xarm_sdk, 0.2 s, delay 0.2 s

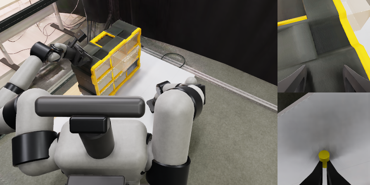R 459 -166 17, 19 10 -98, -45 89 0, 5. L 545 166 326, 50 -58 -65, -77 -64 -2, 46. Camera -200 -82 1004, 62 1 -78, 2 -100 0
right.set_servo_cartesian([459.5, -166.1, 16.8, 179.9, 12.3, -153.2])
right.set_gripper_position(47)
left.set_servo_cartesian([545.2, 166.1, 326.1, -178.4, -49.7, -51.5])
left.set_gripper_position(434)

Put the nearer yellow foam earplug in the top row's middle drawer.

right.set_servo_cartesian([453.2, -166.8, 52.0, 179.8, 12.3, -153.2])
right.set_gripper_position(53)
left.set_servo_cartesian([541.1, 170.0, 310.3, -179.8, -48.3, -50.1])
left.set_gripper_position(435)
